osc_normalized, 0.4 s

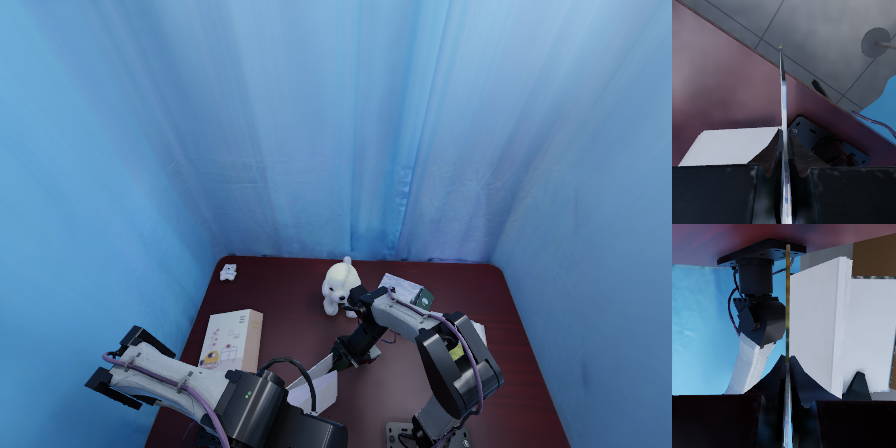R 105 20 123, -53 61 -59, -76 -64 2, 2. L -78 55 209, -36 -20 -91, -57 82 4, 2. Camera -115 -22 881, 69 4 -72, 5 -100 -1

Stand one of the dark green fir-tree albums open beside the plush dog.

[0.012, 0.002, -0.008, 0.000, -0.023, 0.004, 1.00, -0.012, -0.003, 0.002, -0.004, 0.002, 0.002, 1.00]
